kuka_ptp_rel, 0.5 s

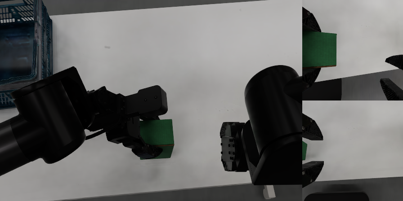R joints -101 -41 115 -133 81 -70 36, 323 -170 188, 28 -3 -96, -95 10 -29, 42. L joints -56 38 -77 -110 27 51 -39, 378 -17 138, -3 -53 -84, -100 5 1, 65. Camera 146 19 905, 39 -4 -92, -11 -99 0

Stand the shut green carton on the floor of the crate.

R: GRIP(41.6)
L: PTP_REL {A1 1.90, A2 1.68, A3 23.42, A4 -15.09, A5 19.40, A6 29.51, A7 14.48}
L: GRIP(49.9)
